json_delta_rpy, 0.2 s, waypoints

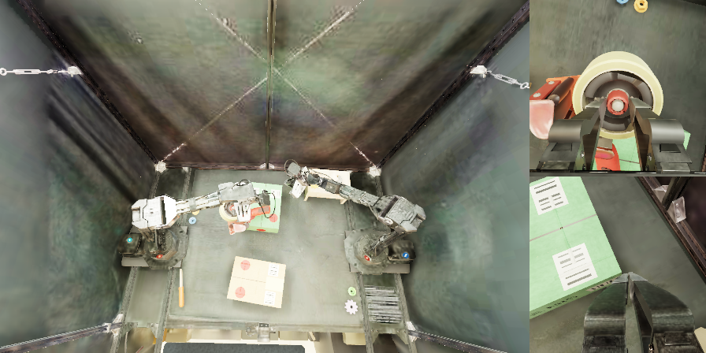R 296 -92 122, 31 63 -71, 90 -44 -1, 0. L 132 141 214, 5 35 -94, 98 17 12, 24. Camera -175 8 1137, 44 0 -90, 2 -100 1

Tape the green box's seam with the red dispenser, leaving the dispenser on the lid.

{"right": {"position": {"x": 0.1, "y": -0.1, "z": -0.1}}, "left": {"position": {"x": 4.1, "y": -1.2, "z": 19.9}, "rotation": {"roll": -2.4, "pitch": -5.8, "yaw": -10.4}, "grip": 0.00}}
